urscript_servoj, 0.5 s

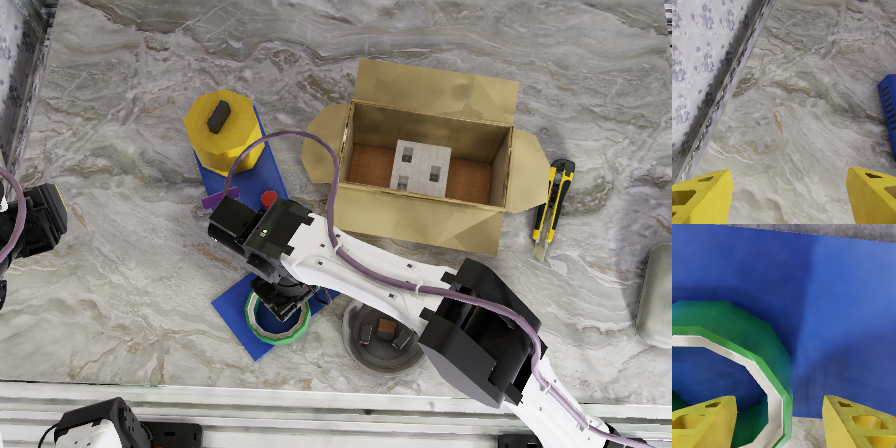R joints 60 132 109 -67 0 14, 222 81 38, 0 0 -100, 71 -70 0, 43. L joints 17 55 65 -55 -1 0, 255 392 266, 65 23 -72, 33 -94 -1, 57. Camera -3 -5 935, 35 3 -94, 4 -100 -2
servoj([1.0428, 2.3042, 1.8995, -1.1655, -0.0024, 0.2439]) # right
rq_move(136) # right
servoj([0.2913, 0.9656, 1.1276, -0.9611, -0.0148, -0.0004]) # left
rq_move(100) # left

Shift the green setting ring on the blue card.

servoj([1.0412, 2.3279, 1.9046, -1.1516, -0.0024, 0.2421]) # right
rq_move(137) # right
rq_move(96) # left
